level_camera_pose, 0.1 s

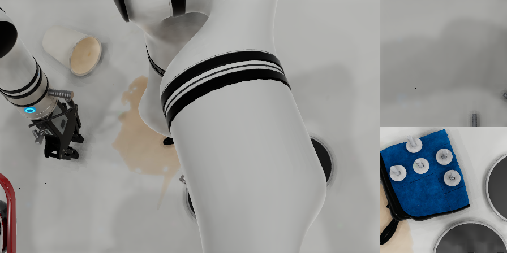R -73 824 308, 3 100 6, 82 1 -58, 27. L -317 844 391, -1 100 1, 22 -1 98, 20. Camera 871, -14 89 43, 99 15 0
R482706327503600506582501442027 L421711348499600501522499598020

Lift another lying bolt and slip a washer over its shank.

R482708325502600503580501441029 L421712347500600500521500598020
